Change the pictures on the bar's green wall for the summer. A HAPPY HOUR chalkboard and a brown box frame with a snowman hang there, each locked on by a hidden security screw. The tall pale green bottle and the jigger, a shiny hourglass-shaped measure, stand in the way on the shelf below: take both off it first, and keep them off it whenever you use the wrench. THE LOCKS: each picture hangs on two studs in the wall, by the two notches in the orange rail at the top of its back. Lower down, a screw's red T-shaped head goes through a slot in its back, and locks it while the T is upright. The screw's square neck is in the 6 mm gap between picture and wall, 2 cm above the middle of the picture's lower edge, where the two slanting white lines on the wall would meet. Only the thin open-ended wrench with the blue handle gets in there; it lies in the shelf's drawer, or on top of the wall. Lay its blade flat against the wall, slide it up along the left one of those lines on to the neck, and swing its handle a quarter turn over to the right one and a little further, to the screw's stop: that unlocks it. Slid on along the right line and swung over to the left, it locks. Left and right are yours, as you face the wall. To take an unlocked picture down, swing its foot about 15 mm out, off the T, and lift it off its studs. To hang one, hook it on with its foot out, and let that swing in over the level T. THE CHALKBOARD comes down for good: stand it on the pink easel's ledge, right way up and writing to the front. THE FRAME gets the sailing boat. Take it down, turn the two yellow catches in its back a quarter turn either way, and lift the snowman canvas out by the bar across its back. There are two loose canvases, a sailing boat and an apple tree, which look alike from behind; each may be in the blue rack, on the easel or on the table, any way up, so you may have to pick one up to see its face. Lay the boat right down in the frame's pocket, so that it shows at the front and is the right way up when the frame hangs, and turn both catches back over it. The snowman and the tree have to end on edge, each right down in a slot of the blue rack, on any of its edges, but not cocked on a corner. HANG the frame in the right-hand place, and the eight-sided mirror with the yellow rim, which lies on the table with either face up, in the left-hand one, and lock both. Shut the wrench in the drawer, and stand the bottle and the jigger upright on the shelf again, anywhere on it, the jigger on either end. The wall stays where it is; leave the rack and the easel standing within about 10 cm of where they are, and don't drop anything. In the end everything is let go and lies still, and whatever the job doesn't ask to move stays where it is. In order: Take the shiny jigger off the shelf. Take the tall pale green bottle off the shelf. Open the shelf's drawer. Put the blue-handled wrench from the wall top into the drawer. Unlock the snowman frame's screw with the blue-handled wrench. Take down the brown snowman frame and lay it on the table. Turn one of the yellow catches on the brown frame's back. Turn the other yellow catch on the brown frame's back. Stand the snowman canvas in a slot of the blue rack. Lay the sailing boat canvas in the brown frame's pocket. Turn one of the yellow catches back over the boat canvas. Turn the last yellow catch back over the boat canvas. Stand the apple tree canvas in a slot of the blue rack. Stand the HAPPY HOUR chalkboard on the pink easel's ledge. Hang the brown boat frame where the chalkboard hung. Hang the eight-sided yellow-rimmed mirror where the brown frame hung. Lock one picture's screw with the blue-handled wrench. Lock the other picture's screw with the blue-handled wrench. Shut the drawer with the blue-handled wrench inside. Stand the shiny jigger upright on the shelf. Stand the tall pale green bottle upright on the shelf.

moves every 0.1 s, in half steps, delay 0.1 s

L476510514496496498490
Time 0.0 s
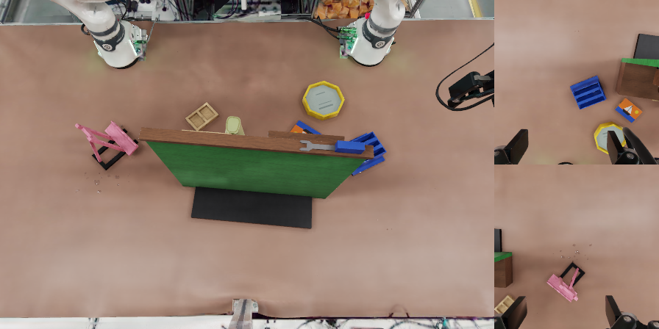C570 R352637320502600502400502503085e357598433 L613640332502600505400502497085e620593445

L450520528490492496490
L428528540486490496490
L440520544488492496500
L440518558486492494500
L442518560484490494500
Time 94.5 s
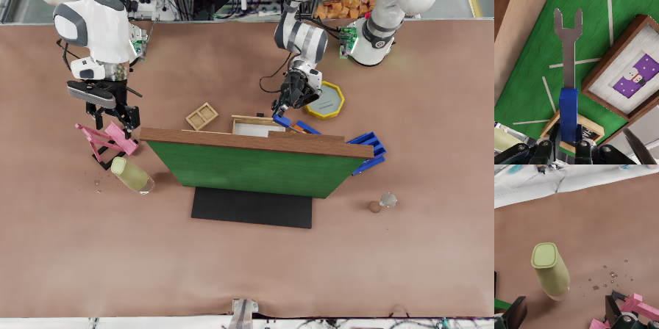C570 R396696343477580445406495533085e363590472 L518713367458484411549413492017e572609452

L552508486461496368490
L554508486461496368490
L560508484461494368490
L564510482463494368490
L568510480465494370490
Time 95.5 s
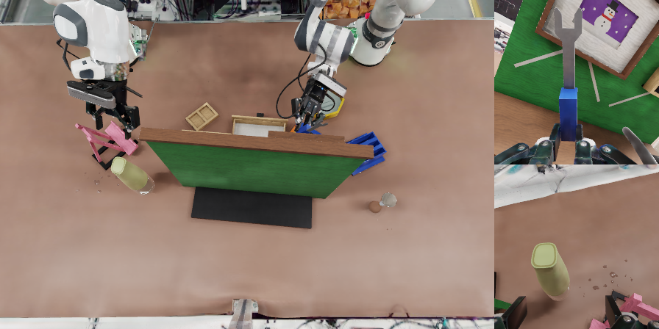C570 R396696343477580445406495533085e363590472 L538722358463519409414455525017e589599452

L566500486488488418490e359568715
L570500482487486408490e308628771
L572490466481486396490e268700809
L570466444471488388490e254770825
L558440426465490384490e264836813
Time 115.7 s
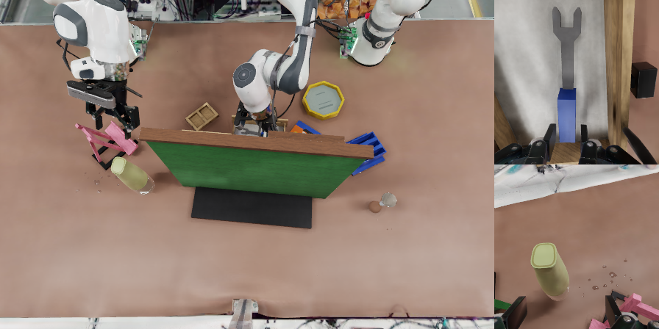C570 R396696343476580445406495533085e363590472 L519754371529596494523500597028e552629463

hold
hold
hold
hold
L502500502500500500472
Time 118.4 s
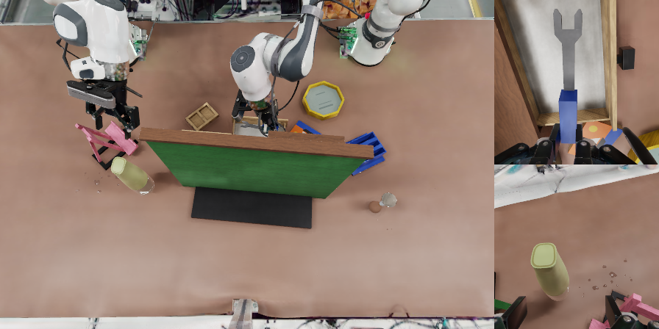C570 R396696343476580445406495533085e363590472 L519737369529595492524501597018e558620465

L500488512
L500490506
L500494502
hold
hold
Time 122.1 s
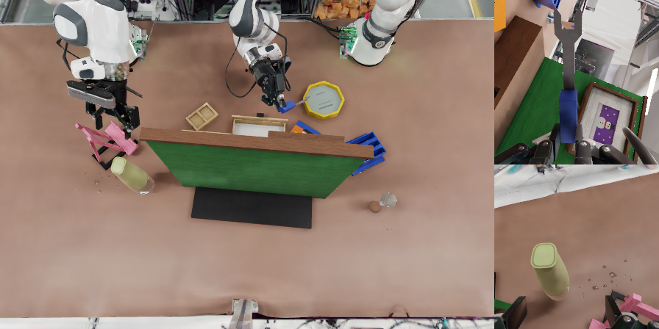C570 R396696343476580445406495533085e363590472 L521714376530493405524404515017e558635504

L474478490479550400490
L480488490477546396490
L484496492475544394490
L494504490475540390490
L502512488473536388490
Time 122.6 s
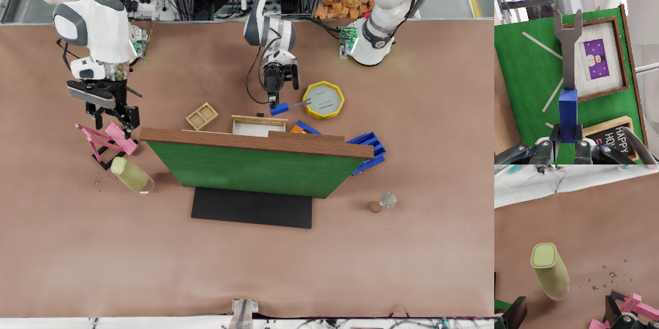C570 R396696343476580445406495533085e363590472 L514715374490478403474406524017e559644513

L516518480475530384490
L528524474475526382490
L550526464475518378490
L568526458475512376490
L592522447479502376490
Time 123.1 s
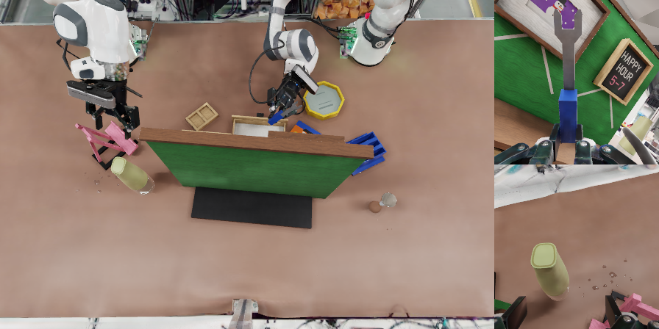C570 R396696343476580445406495533085e363590472 L516725370455491411425451544017e559655517

L608516441481494378490
L628504435485480384490
L642494433489470388490
L654482433495458398490
L658474433497450406490
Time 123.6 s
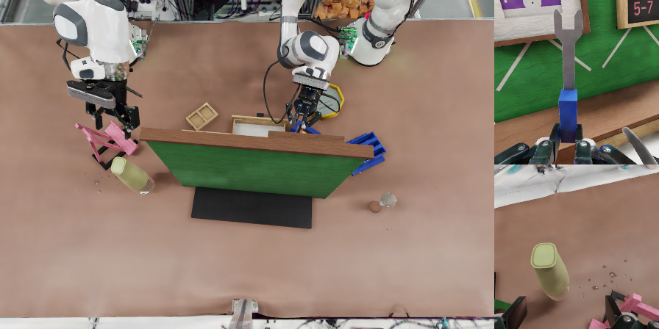C570 R396696343476580445406495533085e363590472 L537732361466521408410520538017e557659516

L648476437499446414490
L640482439500446418490
L610496433498458436490
L584510427496470452490
L550516418492484470490
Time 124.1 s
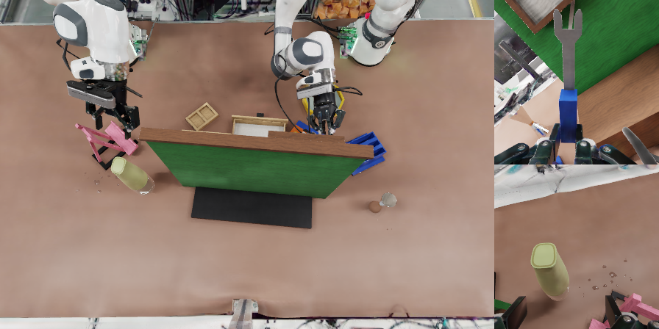C570 R396696343476580445406495533085e363590472 L563731352510532406423562513017e550667507

L525522416494492482490
L506516418496498490490
L496510420498500494490
L488498422e478518428
L484488424e482510430
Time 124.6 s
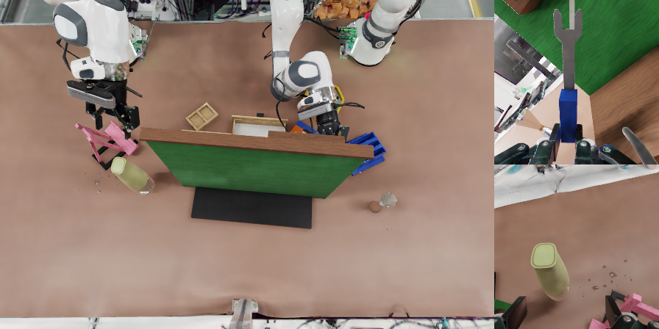C570 R396696343476580445406495533085e363590472 L568736339518529406429570508017e544678494

L482480426
L480478430
L486478448
L492480466
L498484482
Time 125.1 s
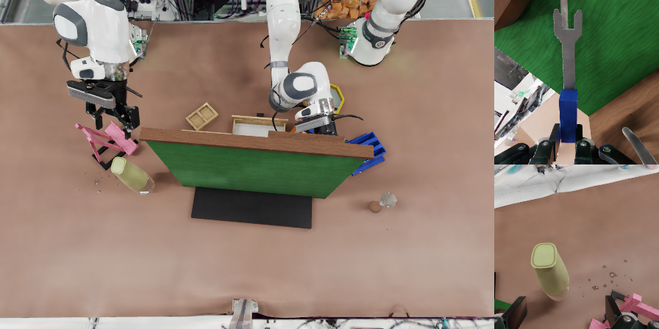C570 R396695343476580445406495533085e363590472 L565735327517529406430571509017e541678483

L500486492
L500488494
L502490496
L502494498
L502496498
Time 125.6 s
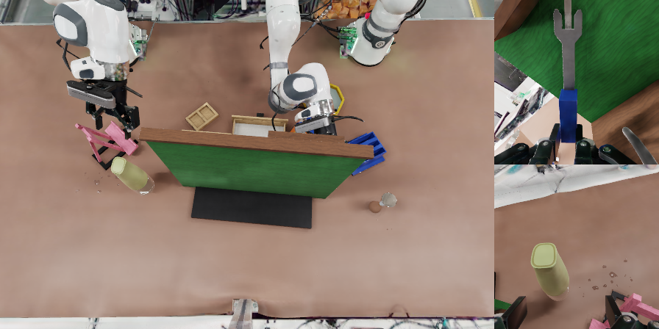C570 R396696343476580445406495533085e363590472 L564733326517528406430570508017e541678482

hold
hold
hold
hold
hold
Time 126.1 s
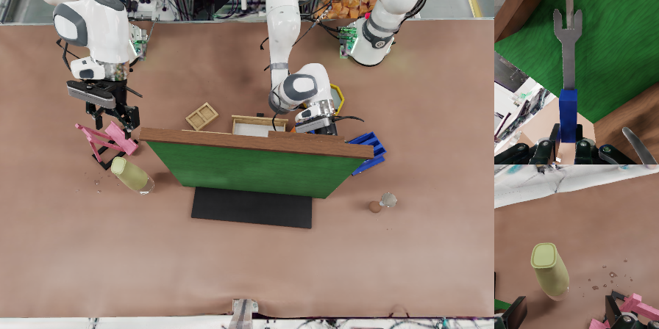C570 R396696343476580445406495533085e363590472 L565733326517528405430571508017e541679482

hold
L496498496
L492496488
L490496484500502502490
L490496480
L496500480
L498500478
L500502480
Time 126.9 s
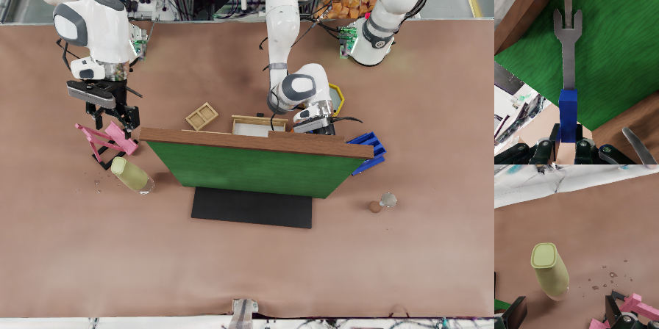C570 R396696343476580445406495533085e363590472 L562732324516527405429570508017e541678481

L500500480
L498500482
L498500484
L498500484
L500502488
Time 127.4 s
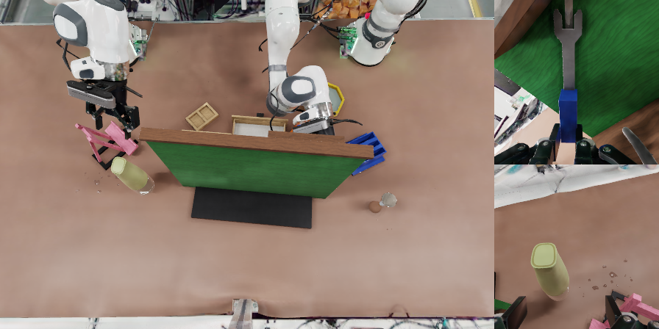C570 R396696343476580445406495533085e363590472 L562731322516527405429570508017e541678479

L502502490
L504502492
L504502492
L504502494
L504502494
L504504496
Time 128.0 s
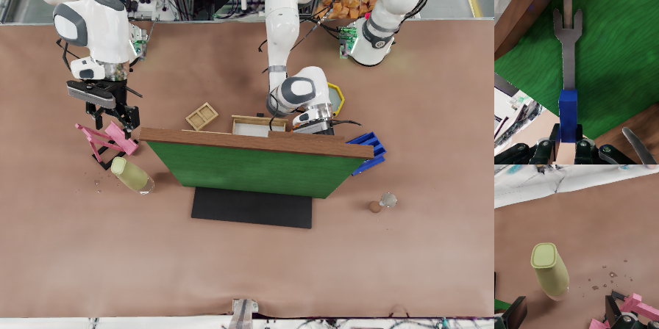C570 R396696343476580445406495533085e363590472 L562731321516527405429570508017e541678478

L502504496
hold
hold
hold
hold
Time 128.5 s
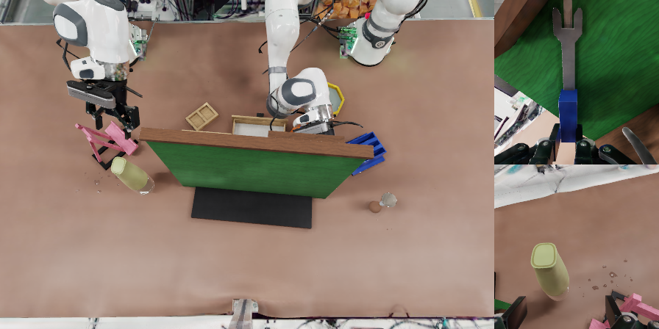C570 R396696343476580445406495533085e363590472 L562731320516527405430570508017e541678477

L500502504
L498502504
L496500504
L494498504
L492494506
L492492506
L490490506
L488488506504498502490
L488486506
L488486506
L488488506
L490488506504496502490
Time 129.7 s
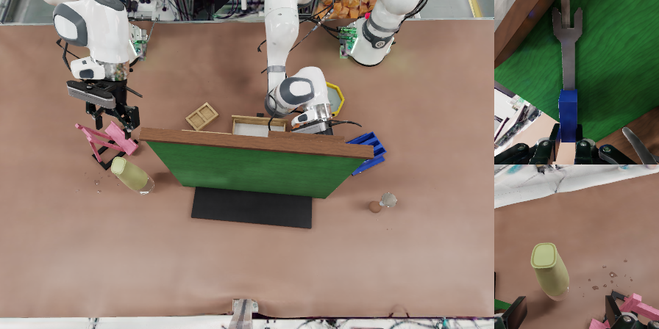C570 R396696343476580445406495533085e363590472 L560730320516528405430571509017e540677477

L490488506
L490488506
L488488504
L488486502
L486486502502500502490
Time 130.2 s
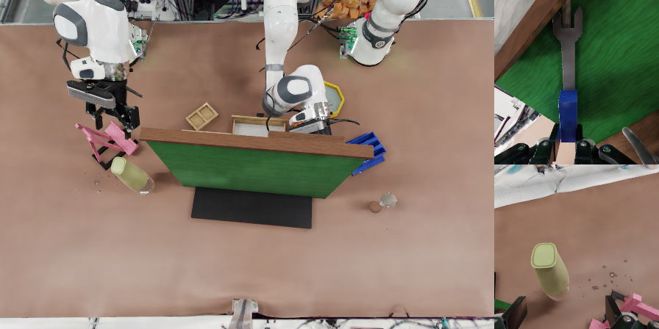C570 R396696343476580445406495533085e363590472 L559728321517528406430571508017e540676477

L486486502
L486486502500502502490
L486484504
L484484504
L482484504
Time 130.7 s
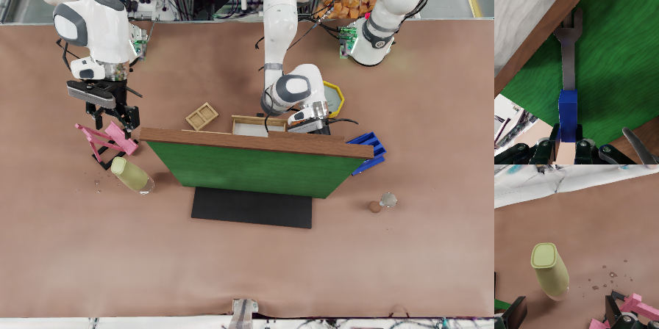C570 R396696343476580445406495533085e363590472 L557727320517528405430571508017e540675476

L484486506
L488490506
L492494508
L494496508
L494496508
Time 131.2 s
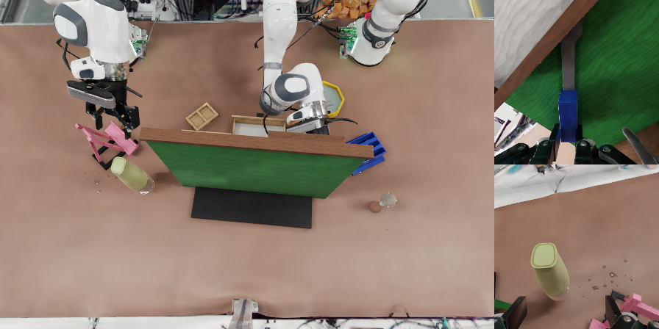C570 R396696343476580445406495533085e363590472 L556725320516527405430571508017e540675476

L494496508
L494496508
L494496506
L496498506
L498498504
hold
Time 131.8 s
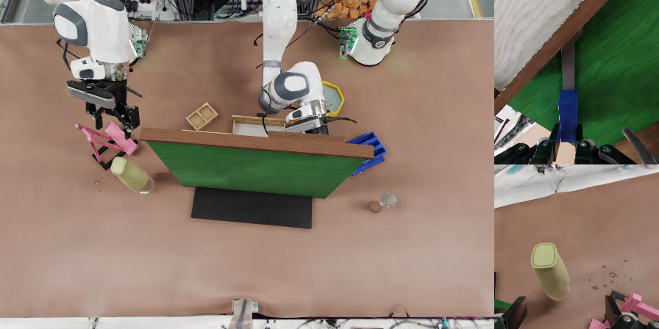C570 R396696343476580445406495533085e363590472 L555725321516528406429570509017e540673476

hold
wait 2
L502500500504496498490
L502500500508490498490
L498500498508490500490
L494500492506494502490
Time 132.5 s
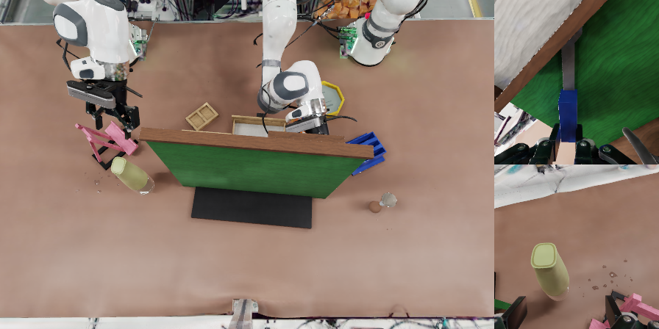C570 R396696343476580445406495533085e363590472 L556724322520530407430571508017e540672476

L496502488504496502490
L500504486
L502504488
L502504488
L500502490
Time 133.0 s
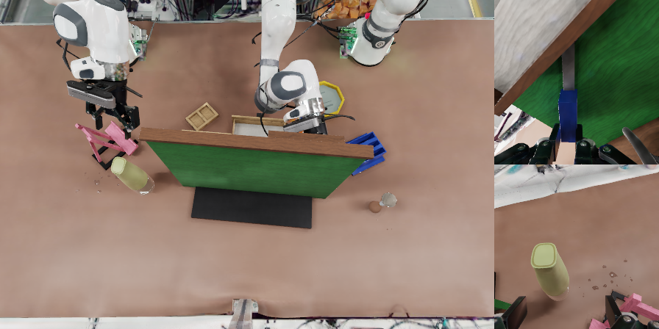C570 R396696343476580445406495533085e363590472 L555724322521531407429570508017e540671475

L498500492
L498498494
L496498496
L494496498
L494494500
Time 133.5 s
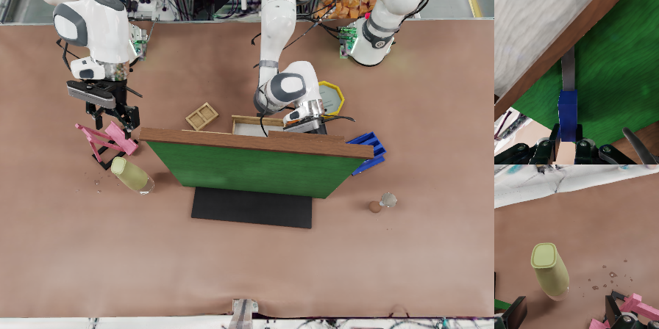C570 R396696343476580445406495533085e363590472 L555724321521532408429570508017e540671473

L492494500
L492494500
L494494500
L494494502
L494494502
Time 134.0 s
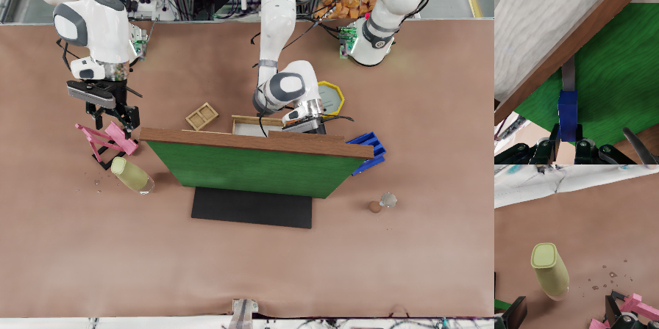C570 R396696343476580445406495533085e363590472 L554724321521532408429570508017e540670473

L494494502
L494496502
L494496502
L492494502
L492494502
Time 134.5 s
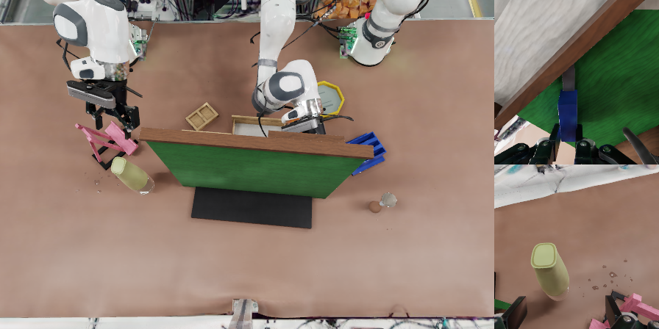C570 R396696343476580445406495533085e363590472 L554723321521532408429570508017e540670473

L490492502
L490490502
L490490502
L490492504
L492492504
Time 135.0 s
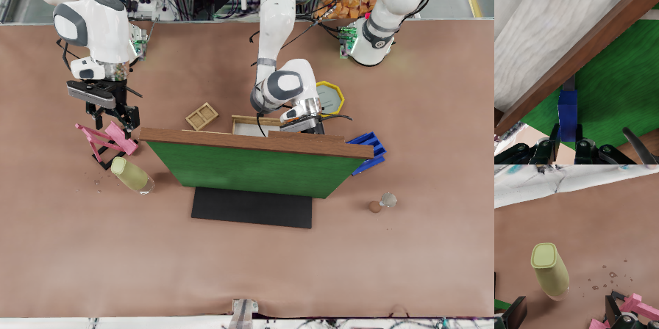C570 R396696343476580445406495533085e363590472 L552721321521532408429570508017e540669473

L492492504
L492492504
L492492504
L492492502
L492492502
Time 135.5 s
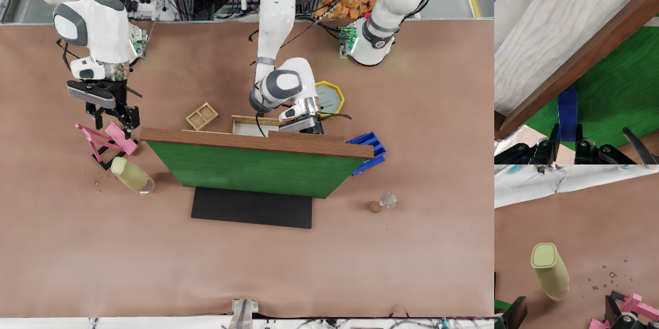C570 R396696343476580445406495533085e363590472 L551721321522532408429570508017e540669473

L492492502
L492492502
L492494502
L492494502
L492494502
L492494502
L486490502500502504490
L482488504
L478486504500502506490
L474490504500502512490
L470494502500504518490
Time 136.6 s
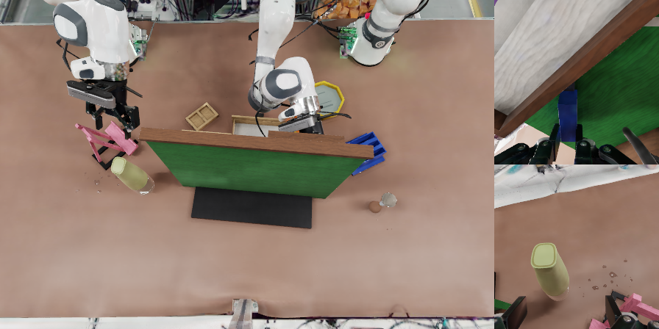C570 R396696343476580445406495533085e363590472 L551721321522533408429570508018e540668472

L466498500500504524490
L464500498500504528490
L462502496498504530490
L462502494498506532490
L462500494498506532490
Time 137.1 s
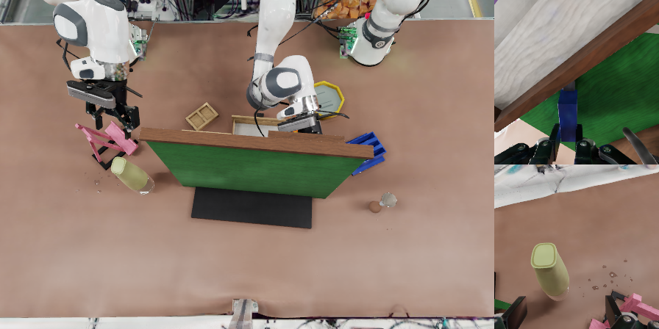C570 R396696343476580445406495533085e363590472 L549723323520537409422562508018e540664472

L460500494498506532490
L462498494498506532490
L460498494496506532490
L460498494496506534490
L462496494496504532490
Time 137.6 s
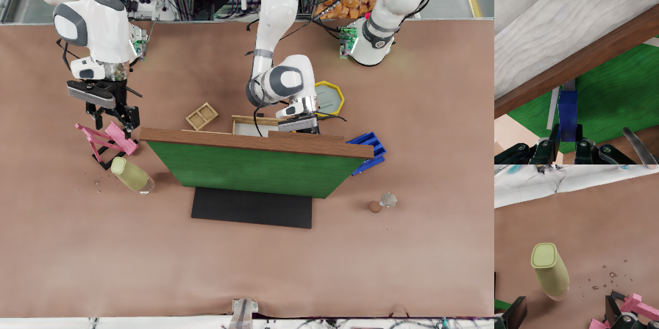C570 R396696343476580445406495533085e363590472 L546725323515541410415552509017e541659472

L462494494496504532490
L462494494496504532490
L464492492496504532490
L464492492496504532490
L464492492498504532490
